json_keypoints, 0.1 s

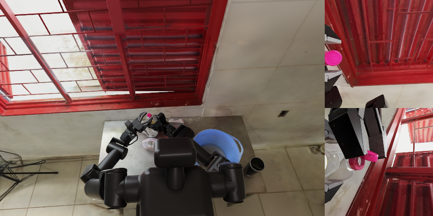R 536 109 197, 67 66 -34, 70 -71 0, 65. L 527 122 266, 70 -70 12, -70 -71 0, 49. Camera -173 47 1392, 56 -2 -83, -5 -100 -1
{"right": {"points": [455.1, 29.8, 238.2, 505.9, 139.1, 197.2, 565.2, 78.6, 197.0]}, "left": {"points": [442.8, 205.8, 251.6, 503.0, 97.4, 266.0, 551.5, 146.2, 266.1]}}

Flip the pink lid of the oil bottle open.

{"right": {"points": [455.3, 29.9, 238.2, 520.1, 124.8, 197.2, 551.0, 93.5, 197.1]}, "left": {"points": [442.3, 205.2, 254.0, 502.2, 96.5, 268.6, 551.3, 145.8, 268.7]}}
